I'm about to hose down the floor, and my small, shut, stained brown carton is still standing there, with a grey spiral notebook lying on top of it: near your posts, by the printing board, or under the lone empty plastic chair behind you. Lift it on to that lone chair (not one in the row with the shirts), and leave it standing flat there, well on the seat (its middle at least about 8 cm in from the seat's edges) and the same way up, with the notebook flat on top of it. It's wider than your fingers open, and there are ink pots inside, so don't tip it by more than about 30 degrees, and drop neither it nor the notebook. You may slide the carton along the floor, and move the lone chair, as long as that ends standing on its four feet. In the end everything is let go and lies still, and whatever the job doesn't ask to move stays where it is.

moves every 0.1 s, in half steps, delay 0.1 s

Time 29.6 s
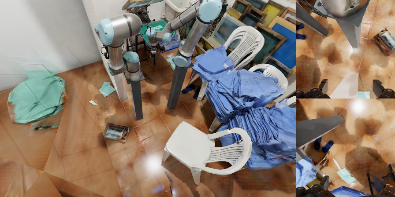C556 R520739546527590535405519524088 L416737522522598502427517433088

R496530474 L486526485
R496530474502504500500 L486526485497496497500
R496530474502504501500 L486526485
R495534470502506501500 L484528483497496497500
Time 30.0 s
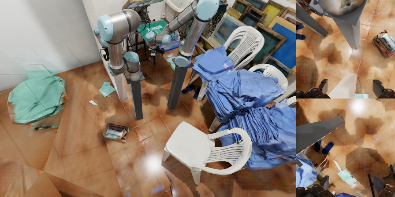C556 R519743543528589535405519526088 L414741520523597500429517432088

R496536468502506501500 L483530481497496497500
R496538468502506501500 L481532482497496497500
R496538466 L481534482497496497500
R496538466502506501500 L481534482497496497500
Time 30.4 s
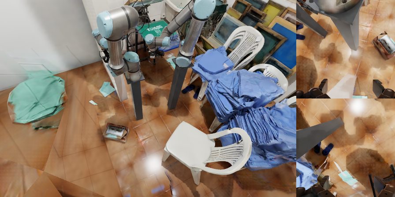C556 R519747539528589535406518529088 L412744518524597500430517431088

R496538466 L481534480495496497500
R498530474 L486526485
R498530474500504502500 L486526485497498497500
R498532474500504502500 L486528485497498497500
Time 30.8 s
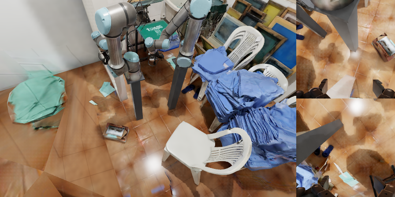C556 R518751535528589536406518531088 L410748516525597499431517429088

R497534472502506501500 L484530483497496497500
R499536469 L482532484
R498538467502506501500 L481532482497496497500
R498538467 L481532482
